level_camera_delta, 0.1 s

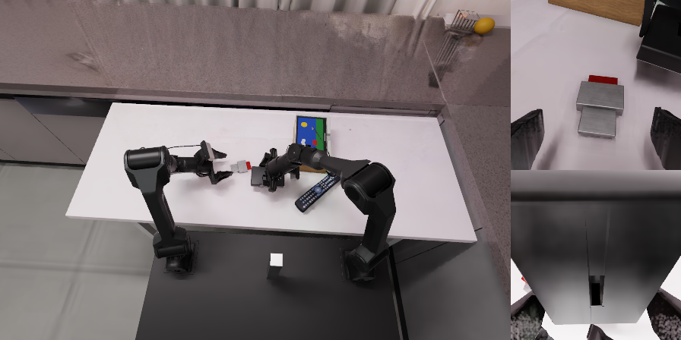R 27 893 467, -50 86 10, -6 8 -99, 76. L -110 897 518, 83 47 30, 34 -2 -94, 81. Camera 947, 0 88 48, 100 0 0

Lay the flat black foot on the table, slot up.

R507521483490494499460 L500500500500500500499
